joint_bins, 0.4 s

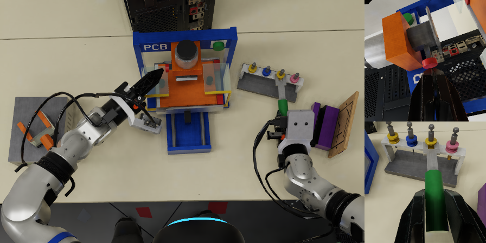R joints -47 -82 81 -19 91 -20 -35, 341 -209 67, 89 2 -46, 2 -100 0, 20. L joints -61 59 -65 7 33 -7 18, 395 60 167, 70 -71 -1, 22 23 -95, 0. Camera 70 13 938, 28 0 -96, 0 -100 0

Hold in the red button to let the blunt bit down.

123 133 126 137 132 134 131 0 128 128 128 128 128 128 128 0
